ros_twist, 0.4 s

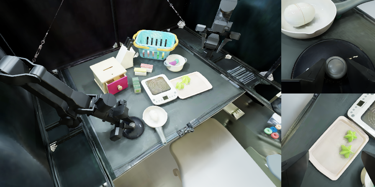R -133 -226 241, -24 42 -87, 87 50 0, 66. L -165 243 29, -47 -63 -62, -80 60 0, 22. Camera -474 402 683, 52 -35 -78, -56 -83 0

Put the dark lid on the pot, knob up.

right_twist: {linear: {x: 0.000, y: 0.000, z: 0.000}, angular: {x: 0.00, y: 0.00, z: 0.00}}
right_gripper: {position: 0.067}
left_twist: {linear: {x: 0.034, y: -0.023, z: 0.153}, angular: {x: 0.00, y: 0.00, z: 0.15}}
left_gripper: {position: 0.012}
